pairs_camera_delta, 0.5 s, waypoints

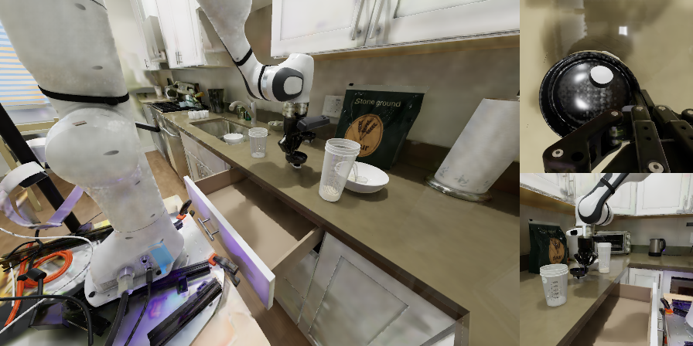R 122 -63 676, -2 86 51, -76 32 -56, 4. Camera 855, 0 -86 -51

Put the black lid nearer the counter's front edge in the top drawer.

position x=-97 y=+75 z=-144 rotation rx=+1.3 ry=+23.5 rz=+13.5 grip=-3
